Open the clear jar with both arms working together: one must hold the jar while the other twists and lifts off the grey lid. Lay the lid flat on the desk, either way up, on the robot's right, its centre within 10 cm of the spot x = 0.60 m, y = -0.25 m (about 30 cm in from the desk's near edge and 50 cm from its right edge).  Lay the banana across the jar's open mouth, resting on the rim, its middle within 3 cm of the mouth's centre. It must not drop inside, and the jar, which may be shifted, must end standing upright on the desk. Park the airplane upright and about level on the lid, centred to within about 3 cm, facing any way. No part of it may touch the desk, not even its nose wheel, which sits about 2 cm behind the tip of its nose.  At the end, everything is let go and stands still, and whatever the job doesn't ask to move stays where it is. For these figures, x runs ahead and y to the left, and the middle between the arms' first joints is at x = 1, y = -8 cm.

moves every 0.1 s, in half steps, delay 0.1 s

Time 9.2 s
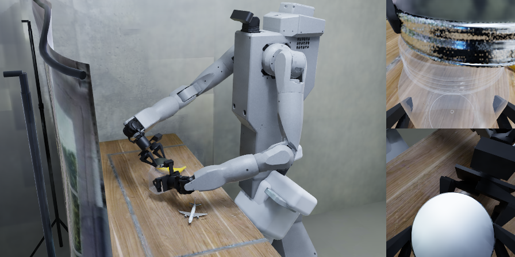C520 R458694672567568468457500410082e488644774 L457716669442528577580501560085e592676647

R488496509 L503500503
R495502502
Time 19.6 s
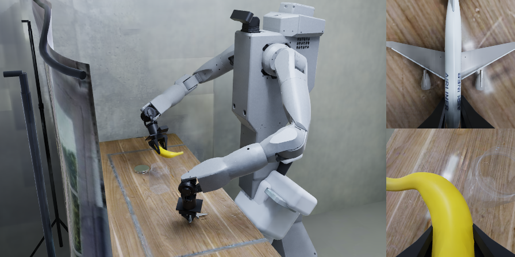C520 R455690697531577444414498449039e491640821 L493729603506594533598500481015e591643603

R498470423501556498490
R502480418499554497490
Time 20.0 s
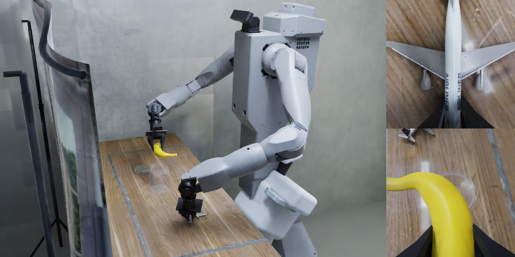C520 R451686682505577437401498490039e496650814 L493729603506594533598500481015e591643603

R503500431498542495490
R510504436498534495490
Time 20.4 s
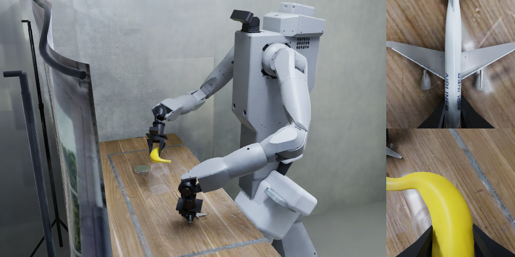C520 R451687671488576436401498516039e505660802 L493729603506594533598500481015e591643603

R503528491e502502494
R493528502e492492506
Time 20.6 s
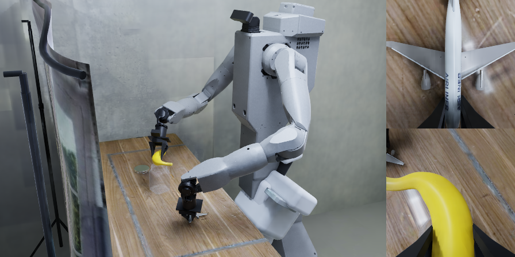C520 R453691669488576436402500518039e507662800 L493729603506594533598500481015e591643603

R488510504
R489496500
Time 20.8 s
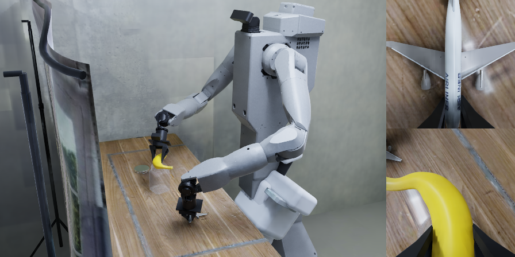C520 R453694670489577437402500518039e507662801 L493729603506594533598500481015e591643603

R490488499
R492488497
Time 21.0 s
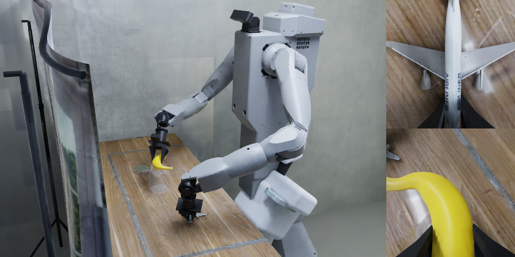C520 R453694670489577437402500518039e506662801 L493729603506594533598500481015e591643603

R494490498
R494492498
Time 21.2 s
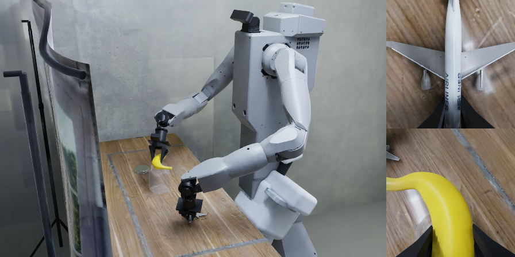C520 R452693670488577437402500518039e506662801 L493729603506594533598500481015e591643603

R498496499
hold
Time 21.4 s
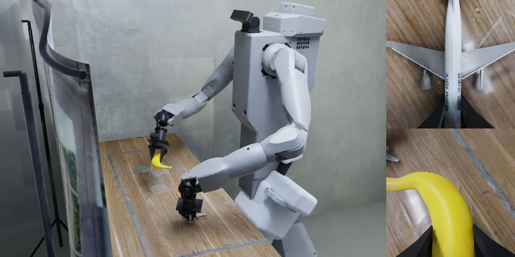C520 R452693669488576437402500518039e506662801 L493729603506594533598500481015e591643603

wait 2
R500504500
R500508500
R500514500
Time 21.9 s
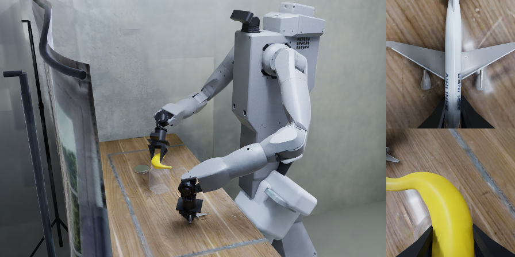C520 R452693669488576436402500518039e506661801 L493729603506594533598500481015e591643603

R502520501e492492506
R502520501e489490507
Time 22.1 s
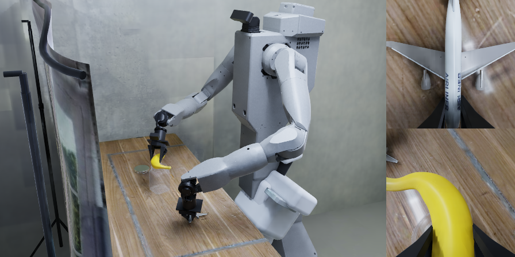C520 R451694669488575436402500519039e505661801 L493729603506594533598500481015e591643603

R499516504
R497508503
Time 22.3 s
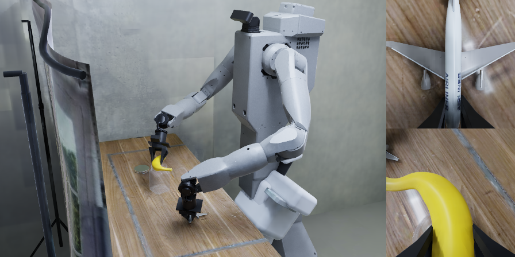C520 R452696669489576436402500518039e505661802 L493729603506594533598500481015e591643603

R497504503
R499504502
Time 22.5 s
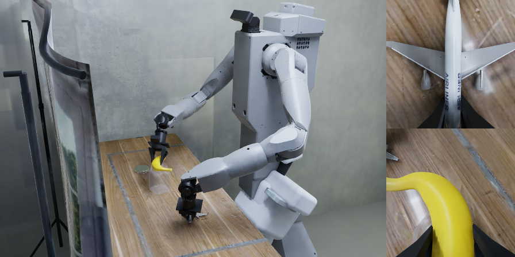C520 R452696669489576436402500518039e505660802 L493729603506594533598500481015e591643603

R499506504
R499504504
R499504502
R497504501
R497504501
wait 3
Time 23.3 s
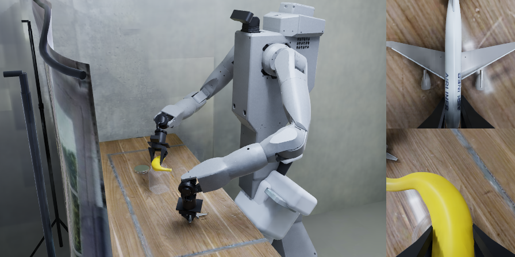C520 R452696669488576436402500518039e505660802 L493729603506594533598500481015e591643603

hold
hold
R500500500500500500532
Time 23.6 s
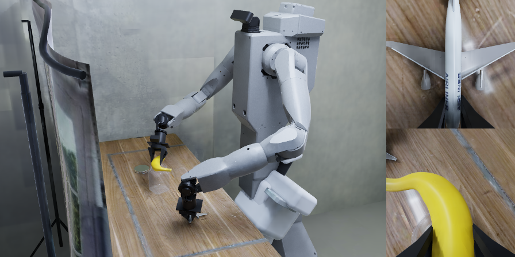C520 R451696669488576436402500518039e505660802 L493729603506594533598500481015e591643603

R500500500500500500532
R502498501500498500524
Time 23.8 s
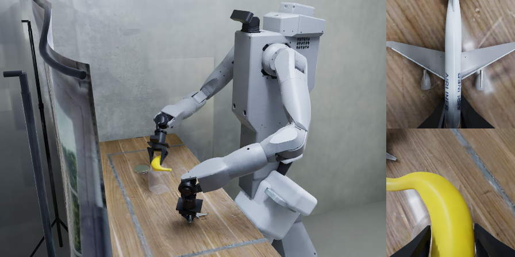C520 R451696669488576436402500518066e505660802 L493729603506594533598500481015e591643603

R503498499500498500506
hold
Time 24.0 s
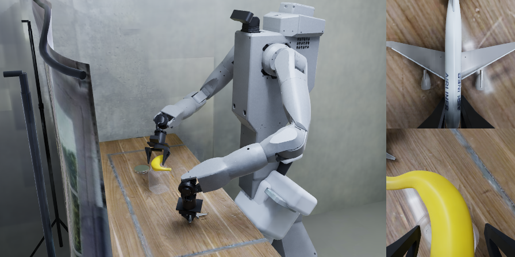C520 R451696670488576436402500518069e505660802 L493729603506594533598500481015e591643603

R503496499
R503496499
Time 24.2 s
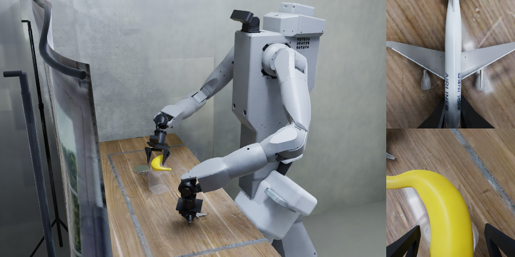C520 R451696670488576436402500518069e505660802 L493729603506594533598500481015e591643603

L501486503
L502470505
R501488509 L518458528500498500490
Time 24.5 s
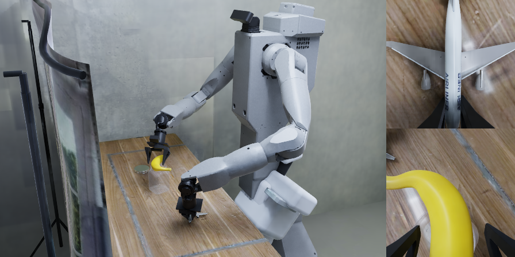C520 R451696670488576436402500518069e505660802 L493727604507594533598500480015e592643602

R504476518 L532452547500494500490
R505466540497506501500e496486547 L556458581501490498490
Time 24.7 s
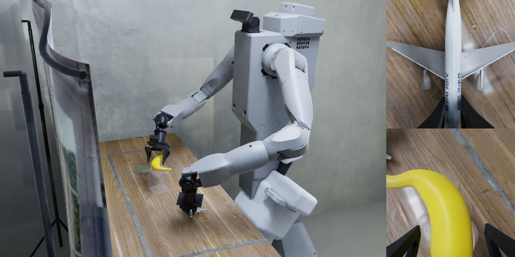C520 R452695671488576437402499518069e504660804 L495722609505594534599501483015e596641600

R505458553496510501500e506488561 L573468604501488498490
R497462567494516504500 L580476622501490498490
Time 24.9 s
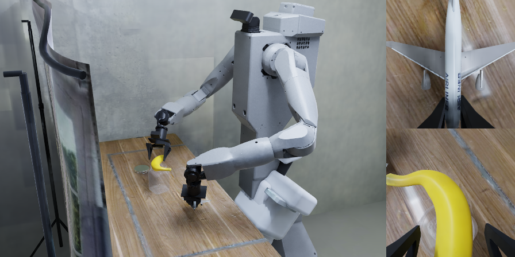C520 R452689675486575435402500521069e505659809 L500717619503594534599501488015e604639598

R499470568490522503500 L581482624501490498490
R513486560489522500500 L561484632501488498490
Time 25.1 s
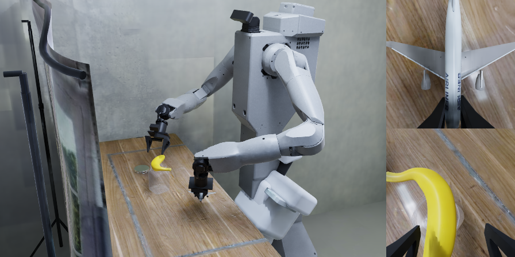C520 R448682682477571433405497530069e508660814 L508715631502594533600501492015e610637597

R521496554489520500500e548512557 L548486640503486499490
R518498551489522500500e543506558 L521488645502486501490
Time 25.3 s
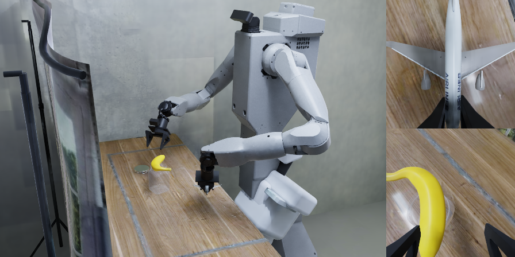C520 R450682687472568432407499537069e513661820 L513714644501594533600499499015e614638598

R506490555489522502500 L506490651502486501490e494562547
R494484559489524507500 L489494651502486501490e477576560
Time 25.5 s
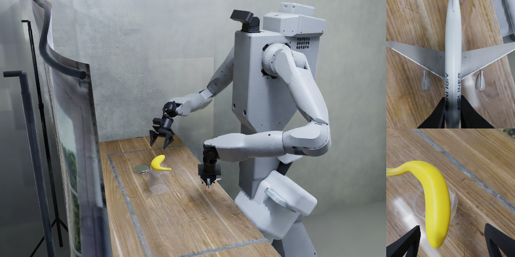C520 R450681692466565432410500544069e518662824 L513713657499595532600500504015e614643601

R502490560489524507500 L482496653504486499490
R509500565490524503500e550498556 L468496637504488501490
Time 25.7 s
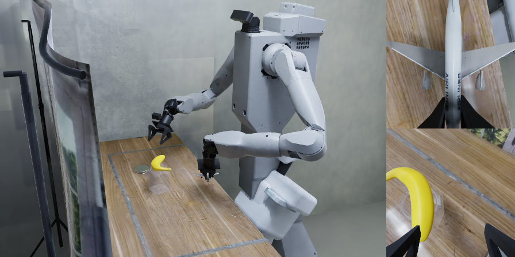C520 R447677699456560433415498553069e523663829 L513713672498594533599499510015e611650607

R511506570491524501500e546490561 L458490623503490503490
R500502583494524504500 L452490612503488503490
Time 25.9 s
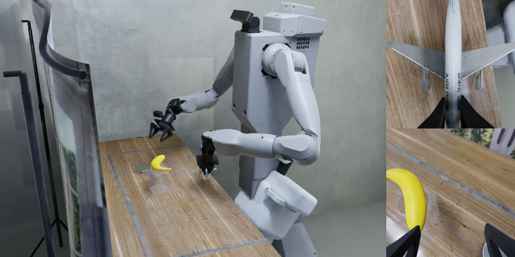C520 R450678704452558434420501559069e528663834 L510714685497594533599498514015e606656613

R492496588493528508500 L447490607501488503490
R497502592494526504500 L443492601501490503490
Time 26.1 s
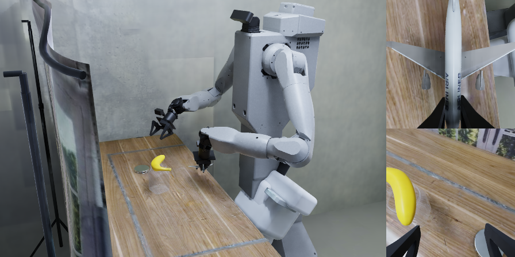C520 R446675714442553439427499568069e533662840 L505712695494594533598500518015e601661620

R505510595495526502500e559482561 L441492596502490501490e439552582
R502510603497526503500 L433490589502490501490e439548589
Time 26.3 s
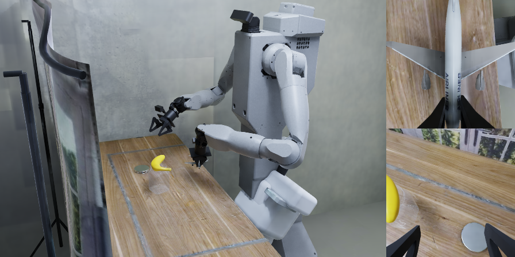C520 R446675723436551443433500575069e538661845 L501713704494594533598499521015e595666627

R497508609497528503500 L426492588502488501490
R494508612499528504500 L415492584504488501490
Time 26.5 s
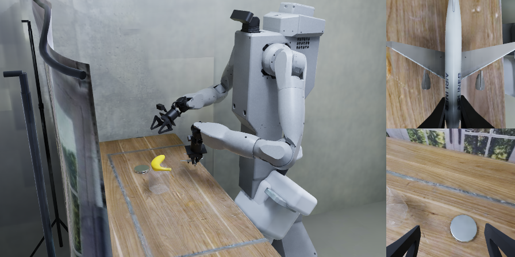C520 R444675734429549449441500581069e544658851 L494713711492594533597499526015e589670635

R504512572500516500500 L438488548501494503490
R506514572500516500500e549488530 L437490541501494503490e457518568
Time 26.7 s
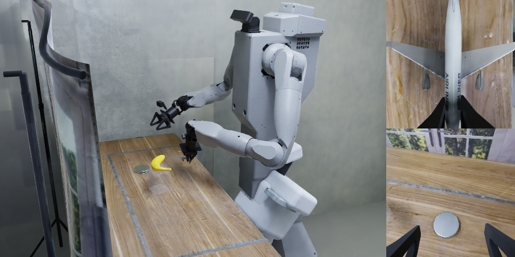C520 R443676744425548455448499586069e548656855 L487712719491594534596499528015e583671640

R501506551497512501500e539494516 L460496518e481518555
R498506578497518501500 L426496529502492501490e456516571
